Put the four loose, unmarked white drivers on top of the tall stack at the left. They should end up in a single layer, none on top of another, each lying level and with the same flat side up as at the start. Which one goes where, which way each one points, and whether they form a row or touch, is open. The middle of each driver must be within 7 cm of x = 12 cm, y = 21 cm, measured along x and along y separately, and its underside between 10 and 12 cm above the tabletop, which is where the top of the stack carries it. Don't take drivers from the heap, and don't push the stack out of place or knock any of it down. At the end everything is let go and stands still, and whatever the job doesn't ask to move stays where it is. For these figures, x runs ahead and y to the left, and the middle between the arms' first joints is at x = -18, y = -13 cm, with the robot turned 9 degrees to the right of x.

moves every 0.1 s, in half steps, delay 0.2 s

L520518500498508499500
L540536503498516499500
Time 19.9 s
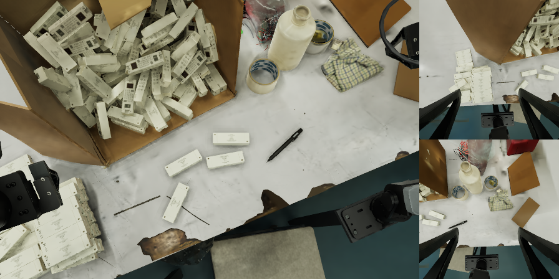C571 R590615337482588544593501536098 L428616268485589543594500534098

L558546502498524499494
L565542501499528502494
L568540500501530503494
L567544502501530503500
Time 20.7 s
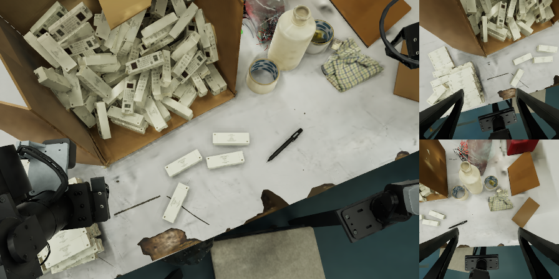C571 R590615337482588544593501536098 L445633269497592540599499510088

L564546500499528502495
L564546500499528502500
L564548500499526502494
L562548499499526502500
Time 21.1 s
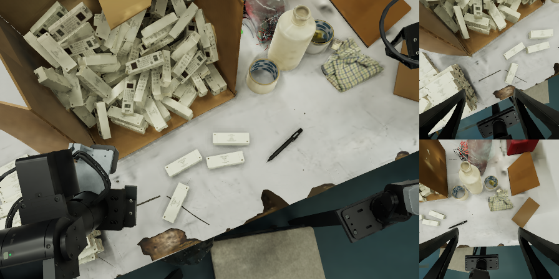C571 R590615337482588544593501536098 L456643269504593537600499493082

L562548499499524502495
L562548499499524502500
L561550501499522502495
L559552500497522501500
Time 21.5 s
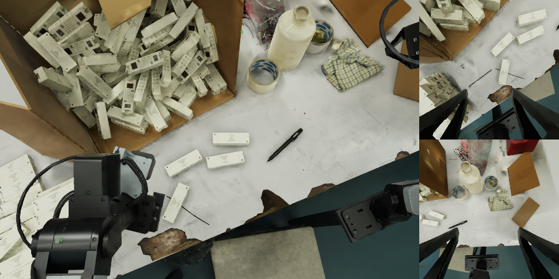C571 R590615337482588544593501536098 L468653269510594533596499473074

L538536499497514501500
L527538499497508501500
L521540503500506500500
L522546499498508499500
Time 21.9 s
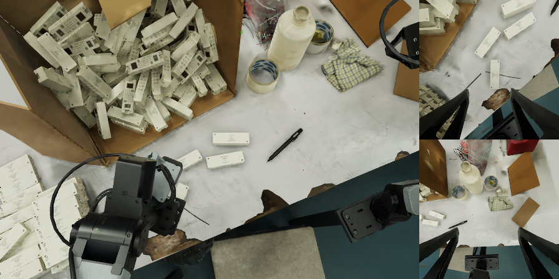C571 R590615337482588544593501536098 L475660269513594531593500463071

L517534497
L512526499
L506522501
L504524500
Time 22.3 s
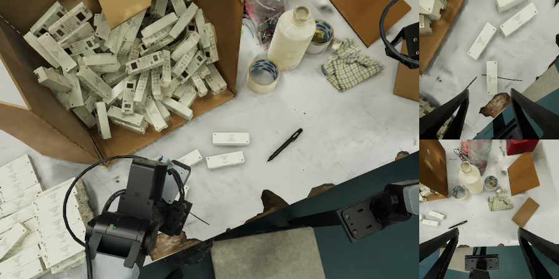C571 R590615337482588544593501536098 L478666269514594530591500460071

L505522498
L506520501
L506520501
L506520501
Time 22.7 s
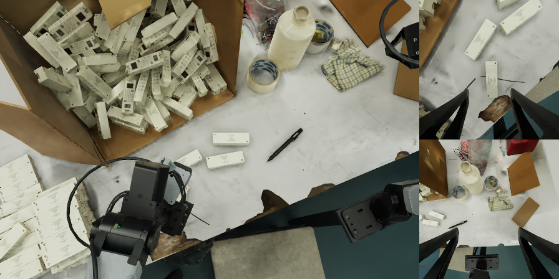C571 R590615337482588544593501536098 L478670269514594530591500459071

L505516498
L504510500
L504504500
L504502502
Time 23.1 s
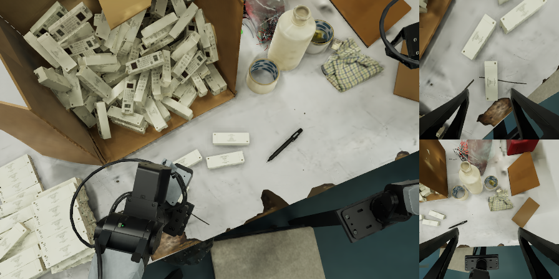C571 R590615337482588544593501536098 L479673269514594530591500459071

L504502502
L504502502
hold
hold
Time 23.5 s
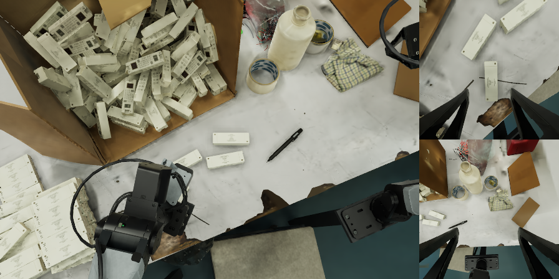C571 R590615337482588544593501536098 L479673269514594530591500459071

hold
hold
L502518496
L503534493500498500500
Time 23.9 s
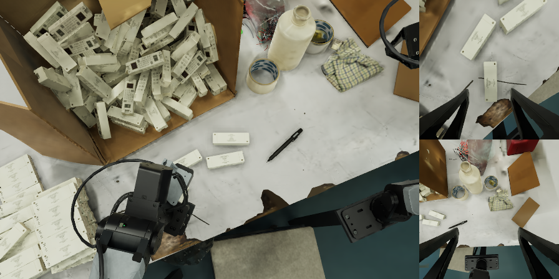C571 R590615337482588544593501536098 L479673269514594530591499460071

L502532490
L500530491
L501526498
L499528497
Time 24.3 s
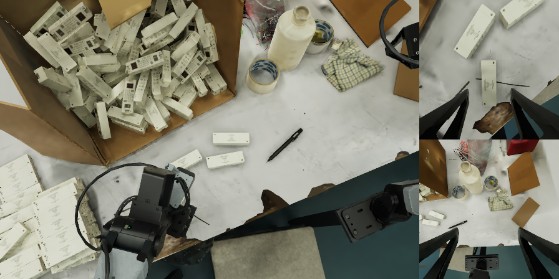C571 R590615337482588544593501536098 L480678268514594531592499460071

L499520497
L499516497
L498514499
L499518497
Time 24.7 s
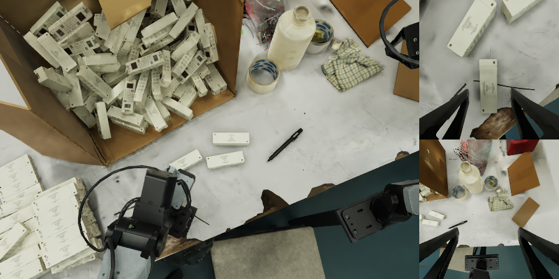C571 R590615337482588544593501536098 L480682268514594531592499460071

L498518499
L498518499
L498512499
L498506499
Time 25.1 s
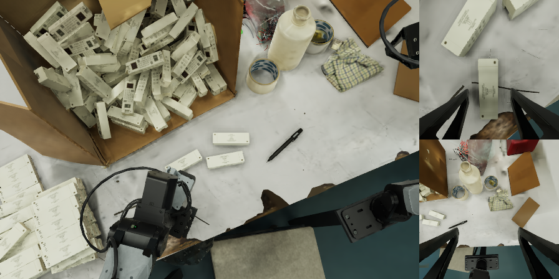C571 R590615337482588544593501536098 L480685268514594531592499460071

hold
hold
hold
L500500500499500502460
L500500500499500502460
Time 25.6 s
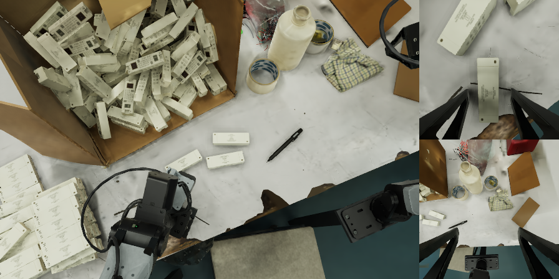C571 R590615337482588544593501536098 L480686268514594530592499460071

L500500500500500500468
L499498502500500500486
L500498500500500500491
L500498500500500500491
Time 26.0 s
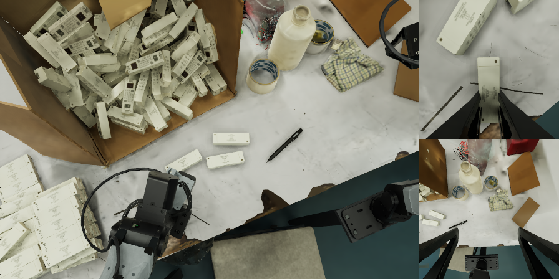C571 R590615337482588544593501536098 L480686268513594530592500460027

L500498500500500500491
L499484502
L499468502
L502438505
L502412514507500499490
L506422527514500498490
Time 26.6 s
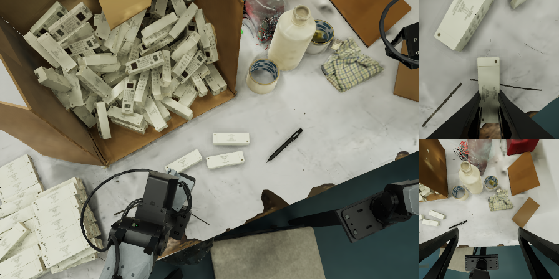C571 R590615337482588544593501536098 L479685265512596526592499460027

L506448527515500496490
L504474515510500498490
L501480512507500499490
L501480512507500499490
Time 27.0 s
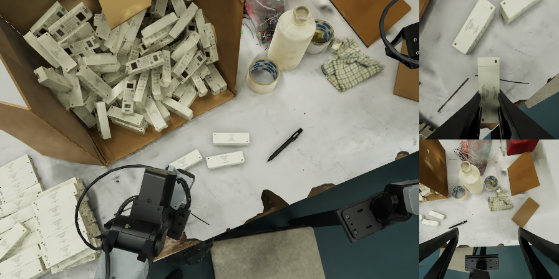C571 R590615337482588544593501536098 L479677266513595528592499460027

L503480512507500499490
L503482512505500498490
L503486508
L501494503
hold
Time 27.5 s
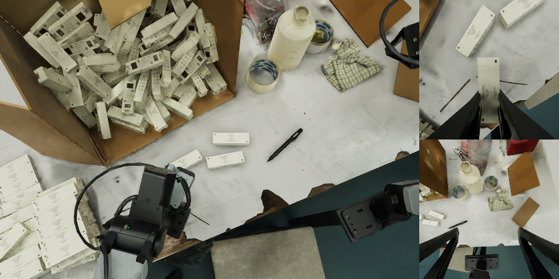C571 R590615337482588544593501536098 L480676268513595530592500460027

hold
hold
L476488500500490500490
L453476501500480500490
L435464504503474499490
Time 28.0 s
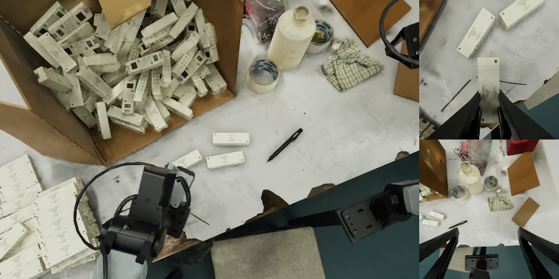C571 R590615337482588544593501536098 L479675267513595529592500461027

L427462507504472500490
L426462504502472501490
L429464503502474501490
L429464503503474499490
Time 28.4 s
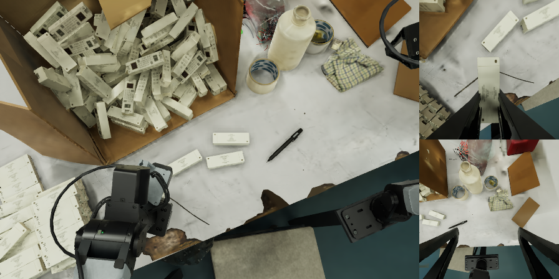C571 R590615337482588544593501536098 L469669268508595531597500476027

L429464503503474499490
L429464503501474498490
L430464504501476498490
L430466504501476498490
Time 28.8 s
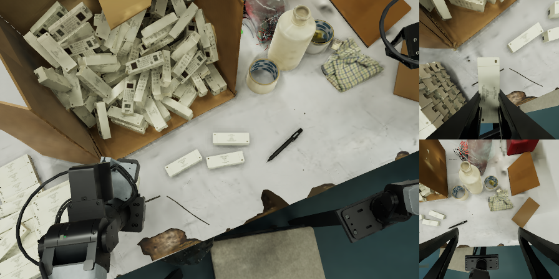C571 R590615337482588544593501536098 L456663268501594533600501495027

L433472503499476497490
L434474501497476497490
L431474502498474495490
L430474504498474495490
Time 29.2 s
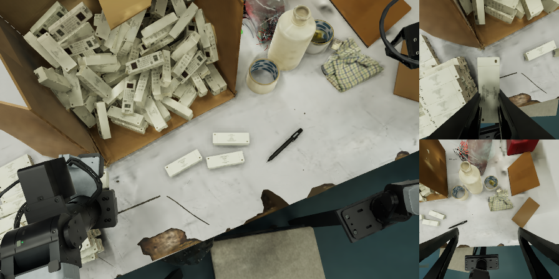C571 R590615337482588544593501536098 L444655268494594534599502512027

L430474504498474495490
L437490503498476495490
L440508502498476495490
L462532501498484495490
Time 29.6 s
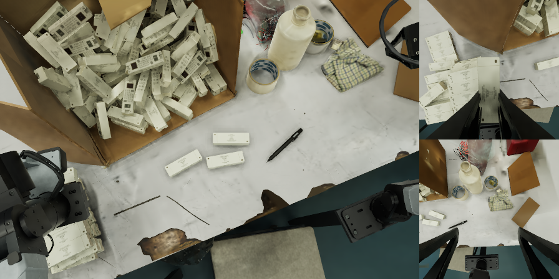C571 R590615337482588544593501536098 L432649269489594533596502528027

L479544504500492496490
L494550499498496495490
L504552491493498492490
L504548491493498492490
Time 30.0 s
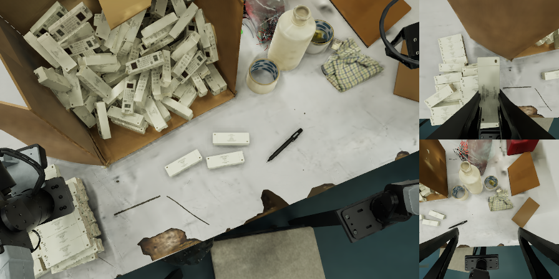C571 R590615337482588544593501536098 L425650270485593534593502535027

L503546493494498493490
L504548491494498493490
L504548491493498492490
L504546491494498493490
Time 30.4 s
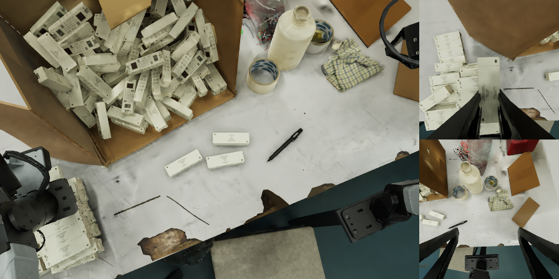C571 R590615337482588544593501536098 L425654270485593533593502536027

L504546491494498493490
L505544489493498492490
L504536491493498492490
L503532493494498493490
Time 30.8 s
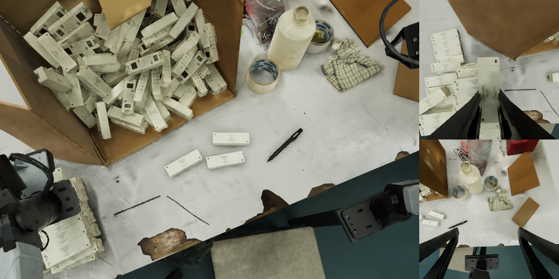C571 R590615337482588544593501536098 L425656270485593533593502536027

L503530493494498493490
L504530491494498493490
L504530491494498493490
L503524493494498493490
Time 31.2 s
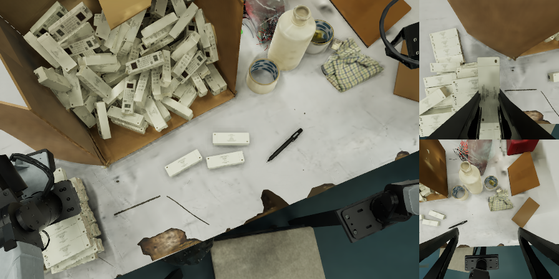C571 R590615337482588544593501536098 L425657270486593533593502536027

L502514496
L503506499
L503504499
L503504499
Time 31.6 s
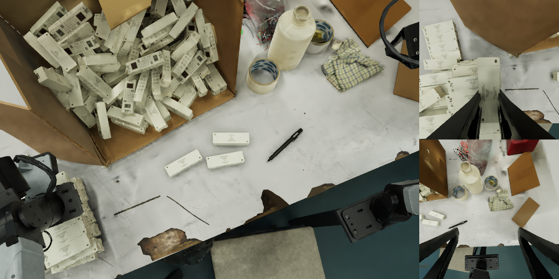C571 R590615337482588544593501536098 L425660269487594531593501536027

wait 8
L503502499500500500519
L503502499500500500519
L500498500500500500513
L496500498
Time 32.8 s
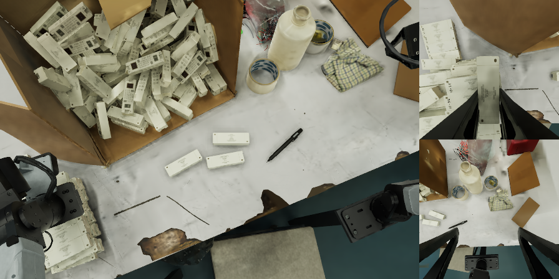C571 R590615337482588544593501536098 L426660270489594532593499536044

L495500496
L495500496
L496480498
L496460498
L495440502
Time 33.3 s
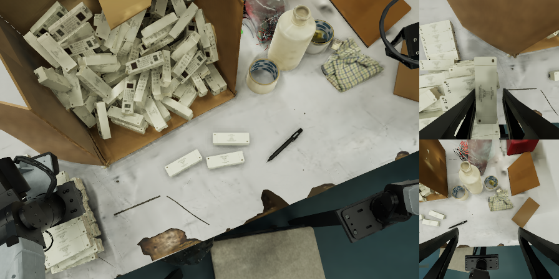C571 R590615337482588544593501536098 L426660270489594532593499536045

L487422514506500507500
L487416520509506509500
L488418521510512507500
L502430525510528507500
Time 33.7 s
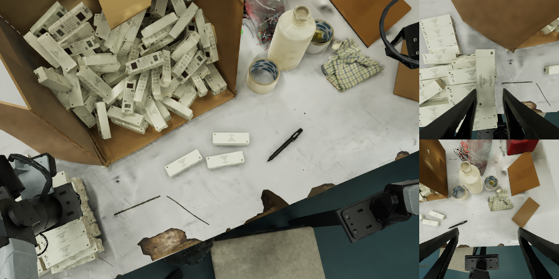C571 R590615337482588544593501536098 L427653267491596527593498536045

L516440529510544507500
L542462538511554505506
L559480548512560503506
L575494553511562500505
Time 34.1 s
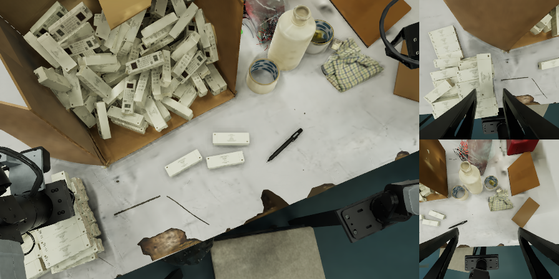C571 R590615337482588544593501536098 L429648268494596528597500524048

L580504551511560500500
L584512548509560500500
L585516545507560499500
L583514544507560499505
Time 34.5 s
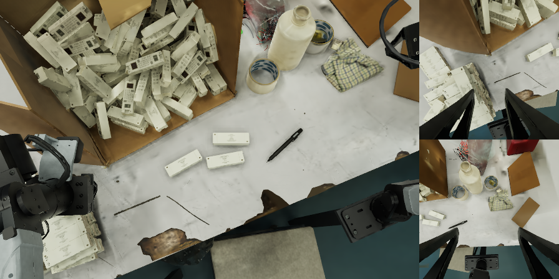C571 R590615337482588544593501536098 L439649274501595530600500499053

L584516542505560498505
L584514542506560496505
L586516543506558496500
L586514543508558497500
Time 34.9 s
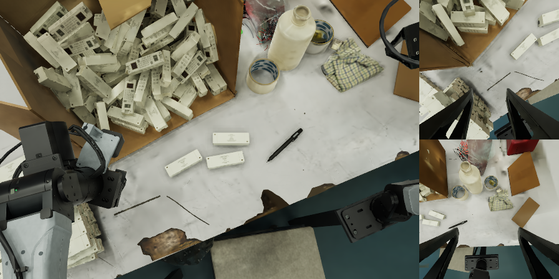C571 R590615337482588544593501536098 L451654279509595528596499470058

L589514542506560496500
L587514541506560496505
L587510545509560495505
L585502549513560495505
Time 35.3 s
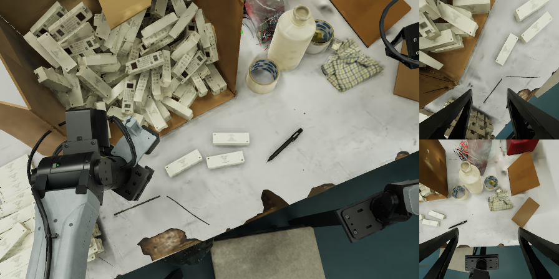C571 R590615337482588544593501536098 L463659284517596522584498445061

L584498553514560493500
L562488543514544493500
L553496539514536493500
L545500537514530493500
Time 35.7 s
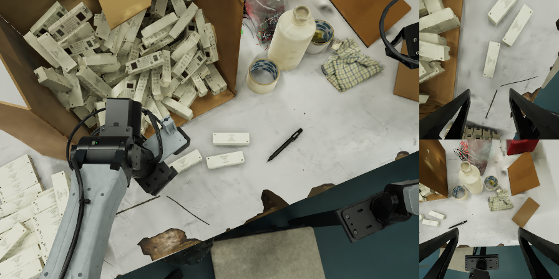C571 R590615337482588544593501536098 L474666288524596514564495423066

L546506534512530492500
L536498527510522493500
L530496522511516494500
L523498521511512494500
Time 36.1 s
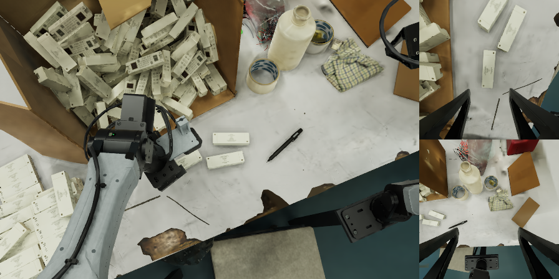C571 R590615337482588544593501536098 L477669290526596513557496418066

L521504516510510493500
L521510507505510494500
L522512505502510495500
L521510507502510495500
